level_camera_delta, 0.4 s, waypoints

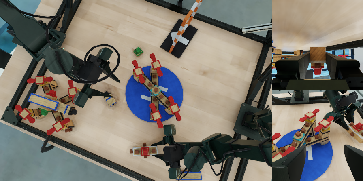R -80 551 93, 78 50 -38, -43 -1 -90, 48. L 63 724 -124, -85 52 -8, 9 -1 -100, 31. Camera 766, -1 99 15, 100 1 0

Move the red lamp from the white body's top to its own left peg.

R547581384501496500501 L486504523500553501489
